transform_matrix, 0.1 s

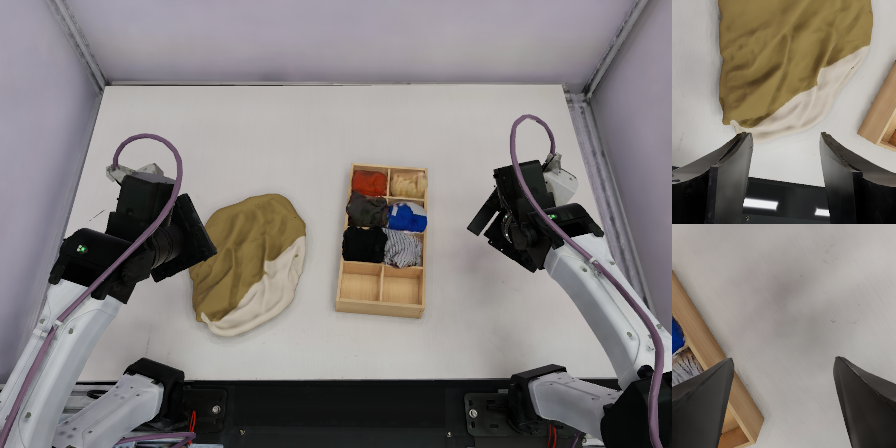R 266 -267 139, 54 -21 -81, -55 -82 -15, 71. L 208 243 203, 63 -1 -78, 34 -89 29, 46. Camera -171 13 947, 50 1 -87, 2 -100 0
right matrix: 0.640 -0.545 0.542 0.266 -0.528 -0.824 -0.206 -0.267 0.559 -0.154 -0.815 0.139; gripper: 0.071
left matrix: 0.701 0.343 0.625 0.208 0.448 -0.894 -0.013 0.243 0.554 0.289 -0.780 0.203; gripper: 0.046

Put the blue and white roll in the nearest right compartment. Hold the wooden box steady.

right matrix: 0.675 -0.452 0.583 0.291 -0.460 -0.876 -0.147 -0.237 0.577 -0.169 -0.799 0.153; gripper: 0.070
left matrix: 0.635 0.338 0.694 0.217 0.433 -0.900 0.042 0.225 0.639 0.274 -0.718 0.202; gripper: 0.040
